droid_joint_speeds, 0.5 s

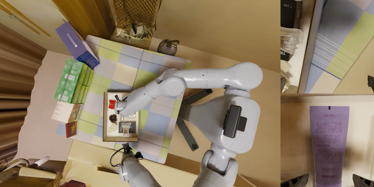R joints -10 -105 -42 -35 -10 -49 43, 466 73 55, 0 -1 -100, -26 97 -1, 40. L joints 128 65 -79 -108 -4 -20 -9, 388 339 192, 17 -1 -99, -49 87 -9, 76. Camera 384 30 1134, 2 -6 -100, -96 -28 0

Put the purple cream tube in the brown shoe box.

[0.73, 0.64, 0.21, -1.28, 0.61, 0.97, 0.51, 0.51, 0.00, 0.00, 0.00, 0.00, 0.00, 0.00, 0.00, 0.07]
